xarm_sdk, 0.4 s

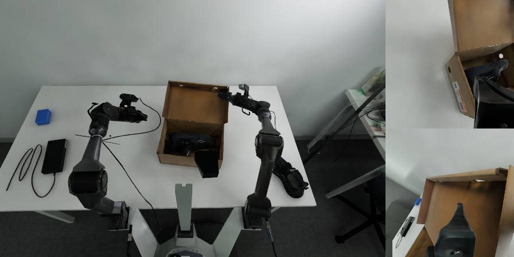R 566 -194 201, 56 79 -23, 45 -53 -72, 61. L 374 193 263, 45 -50 -74, -42 -85 31, 0. Camera -191 -11 1037, 55 -2 -84, 0 -100 2
right.set_servo_cartesian([566.1, -194.3, 200.7, -107.9, -41.1, -23.2])
right.set_gripper_position(517)
left.set_servo_cartesian([374.4, 192.9, 263.4, 157.2, -36.2, -12.5])
left.set_gripper_position(0)

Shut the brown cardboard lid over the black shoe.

right.set_servo_cartesian([533.8, -186.6, 245.8, -120.8, -60.9, -8.3])
right.set_gripper_position(509)
left.set_servo_cartesian([374.4, 192.8, 263.5, 157.2, -36.2, -12.5])
